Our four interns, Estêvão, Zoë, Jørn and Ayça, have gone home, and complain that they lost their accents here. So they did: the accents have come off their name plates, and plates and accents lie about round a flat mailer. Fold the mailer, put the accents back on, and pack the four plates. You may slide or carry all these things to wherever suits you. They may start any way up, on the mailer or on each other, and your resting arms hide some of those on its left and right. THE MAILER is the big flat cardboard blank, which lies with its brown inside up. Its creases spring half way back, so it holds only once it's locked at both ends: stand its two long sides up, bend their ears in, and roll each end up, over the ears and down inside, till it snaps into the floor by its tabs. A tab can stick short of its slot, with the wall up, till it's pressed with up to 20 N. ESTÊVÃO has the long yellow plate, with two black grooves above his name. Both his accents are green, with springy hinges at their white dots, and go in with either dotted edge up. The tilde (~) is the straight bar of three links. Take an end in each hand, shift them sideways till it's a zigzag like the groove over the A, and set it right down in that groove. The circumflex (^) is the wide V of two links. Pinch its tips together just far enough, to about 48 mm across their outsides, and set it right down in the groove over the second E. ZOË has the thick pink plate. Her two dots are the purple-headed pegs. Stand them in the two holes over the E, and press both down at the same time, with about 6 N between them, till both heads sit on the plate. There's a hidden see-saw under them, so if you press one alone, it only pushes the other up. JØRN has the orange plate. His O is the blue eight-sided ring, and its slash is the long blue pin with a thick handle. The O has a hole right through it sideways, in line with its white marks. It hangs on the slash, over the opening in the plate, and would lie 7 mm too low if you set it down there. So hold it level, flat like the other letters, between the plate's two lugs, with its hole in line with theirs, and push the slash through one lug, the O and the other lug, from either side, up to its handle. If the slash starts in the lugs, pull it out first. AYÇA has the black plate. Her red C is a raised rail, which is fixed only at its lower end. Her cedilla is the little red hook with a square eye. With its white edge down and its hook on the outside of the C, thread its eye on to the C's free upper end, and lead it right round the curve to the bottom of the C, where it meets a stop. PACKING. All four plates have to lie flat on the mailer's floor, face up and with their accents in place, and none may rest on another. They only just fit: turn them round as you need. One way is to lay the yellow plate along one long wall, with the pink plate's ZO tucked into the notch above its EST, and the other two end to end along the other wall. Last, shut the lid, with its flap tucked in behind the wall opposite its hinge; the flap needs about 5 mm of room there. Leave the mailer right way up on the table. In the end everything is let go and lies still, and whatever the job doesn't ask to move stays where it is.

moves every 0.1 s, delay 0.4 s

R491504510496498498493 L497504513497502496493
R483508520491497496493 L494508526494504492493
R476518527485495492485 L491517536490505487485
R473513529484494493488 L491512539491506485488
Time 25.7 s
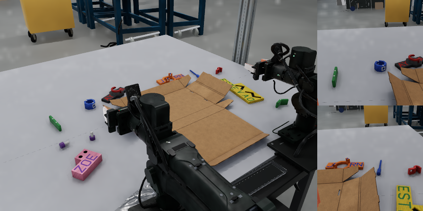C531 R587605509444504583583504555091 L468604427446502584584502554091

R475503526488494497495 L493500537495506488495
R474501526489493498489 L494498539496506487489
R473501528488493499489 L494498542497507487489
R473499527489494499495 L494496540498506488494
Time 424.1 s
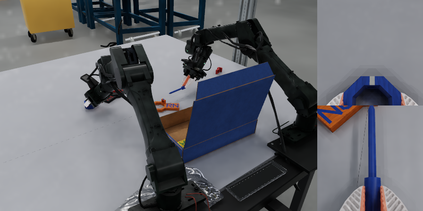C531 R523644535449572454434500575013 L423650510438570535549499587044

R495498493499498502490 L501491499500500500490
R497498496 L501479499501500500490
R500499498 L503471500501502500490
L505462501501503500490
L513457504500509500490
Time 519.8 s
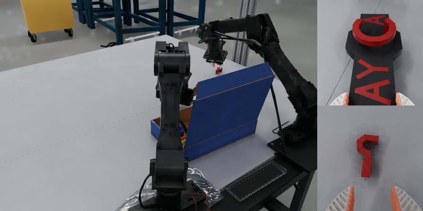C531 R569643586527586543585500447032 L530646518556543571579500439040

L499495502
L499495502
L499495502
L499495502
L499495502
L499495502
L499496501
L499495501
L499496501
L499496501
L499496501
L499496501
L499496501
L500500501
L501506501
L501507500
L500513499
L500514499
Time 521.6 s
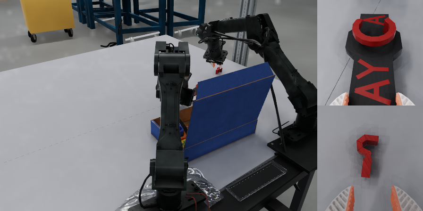C531 R569643586527586543585500447032 L530646518556543571579500439039

L500515499
L499515499
L499514499
L499514499
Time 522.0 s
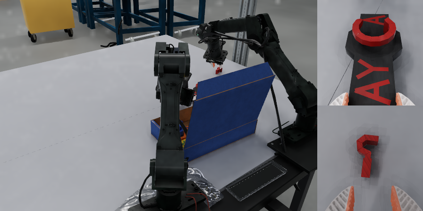C531 R569643586527586543585500447032 L530646519556541572579501439039

L499511499
L499509499
L499506499
L499505500
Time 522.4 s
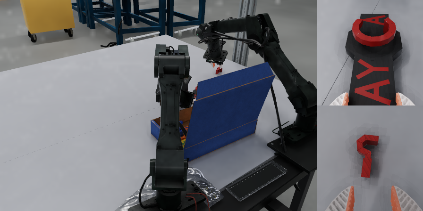C531 R569643586527586543585500447032 L530650518556541572579501439039

L499505499
L500505499
L500505499
L499506499
L499506499
L499505499
L499506499
L499506499
L499506499
L499506499
R498501500504502496500 L500503500
R495501500508505493500 L500500500500500500490
R496503501511508491500
R493507500513509490500
R495512500513509489500
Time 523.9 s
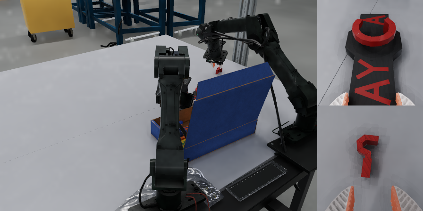C531 R569643586527586543584500446032 L530651518555542572579501439039

R500517500512510489500
R503518499508508491500
R504516499504505494500
R503513499502503496500
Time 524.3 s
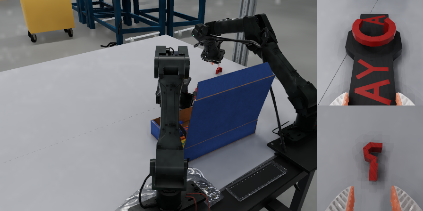C531 R566639587536577553581502441032 L530651518555542572579501439039

R502514498500502497500
R501515498
R500515497
R500515497
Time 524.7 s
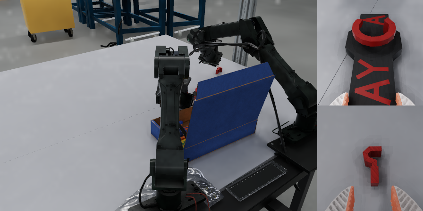C531 R567640588544571556577502437032 L530651518555542572579501439039

R500516497
R500516497
R500516497
R500516497
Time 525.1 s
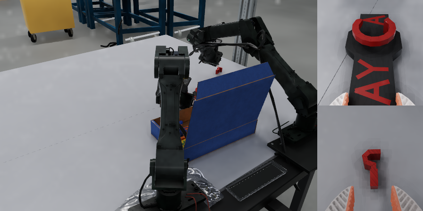C531 R567640588544570556577503436032 L530651518555542572579501439039

R500516497
R500513497
R499507498
R499502499
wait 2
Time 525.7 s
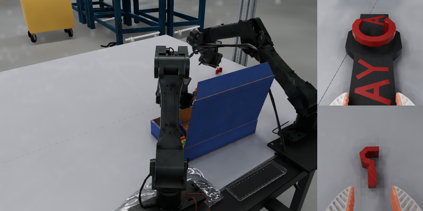C531 R568644587546570555576500435032 L530651518555542572579501439039

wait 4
R502502501
R503504502
R505507504
R507510505
R509512506
R510513505
R511513507
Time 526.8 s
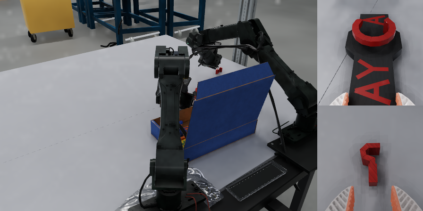C531 R567644588545570555576501436032 L530651518556542572579501439039

R513512508
R515512508
R515511508
R514508508
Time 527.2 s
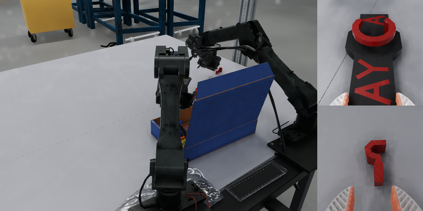C531 R566647589545570556577503436032 L530651518556542572579501439039

R513507507
R512508508
R512508507
R511507506
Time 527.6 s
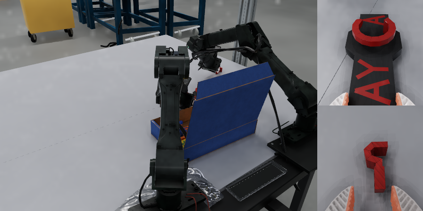C531 R568650591545569556577502436032 L530651518556542572579501439039

R509503506
R508501505
R508501504
R508500505
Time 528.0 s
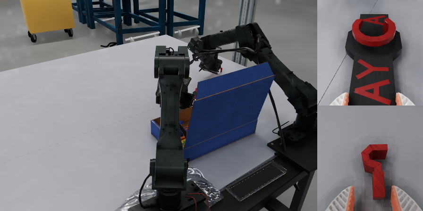C531 R569652592546569556577501436032 L530651518556542572579501439039

R508500505
R508500505
R508500505
R508500505
R506500504
R502500502
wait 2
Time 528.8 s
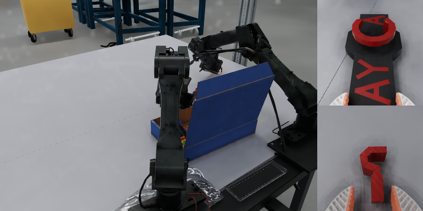C531 R570652592546569555577500436032 L530651518556542572579501439039

hold
R499500501500499501492
R499500501500499501492
R500500499500500500484
R501500498499500500485
R502500498499500500488
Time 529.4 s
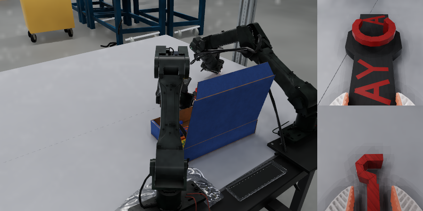C531 R571652593546570555577501436028 L530651518556542572579501439039

R501500498499500500492
R502500498499500500493
R502500498499500500495
R502501498499500500495
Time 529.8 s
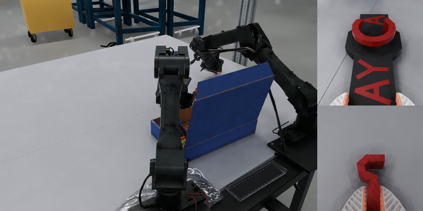C531 R571652593545570556577501436009 L530651518556542572579501439039

R501500498
R501500498
R501500498
R502500498
R501489499500500500493
R501478499501500501493
R500470498
R500462497501498501493
R497461487500492504493
R496461476499485505493
R496467465497480505493
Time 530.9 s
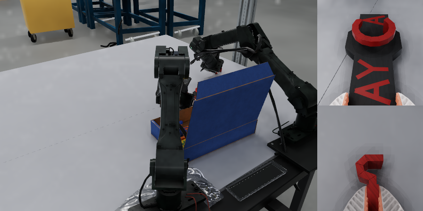C531 R572652592546570554577499436008 L530651518556542572579501439039

R495477459495477503493
R495488456493475502493
R495494456493473501493
R493494456494472501493
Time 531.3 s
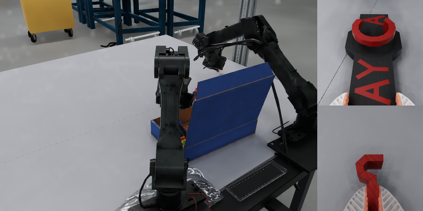C531 R572646588539572558581502442008 L530651518556542572579501439039

R491493456495472501493
R490493457497471501493
R489494457498471501493
R490496456499471500493
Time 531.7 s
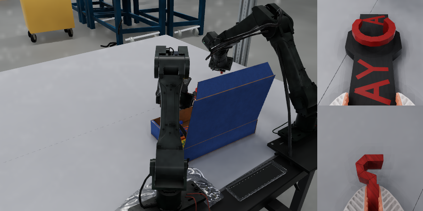C531 R574645576524575561592502461008 L530651518556542572579501439039

R490496456500471500493
R490496456501471500493
R490497456501471500493
R490497457502471500493
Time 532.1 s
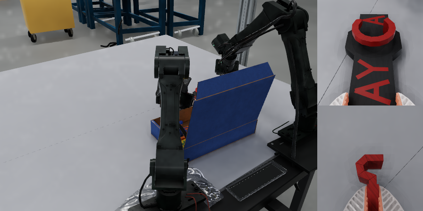C531 R574645563505577564599503489008 L530651518556542572579501439039

R489496459503472500493
R490495469503478501493
R490496472503480501493
R491497474503482501493
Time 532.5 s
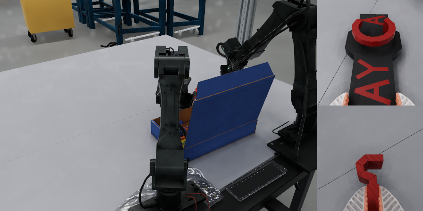C531 R574646551489576564599503514009 L530651518556542572579501439039

R492497474503483501493
R492496478503485501493
R492496482502488501493
R493496484502490501493
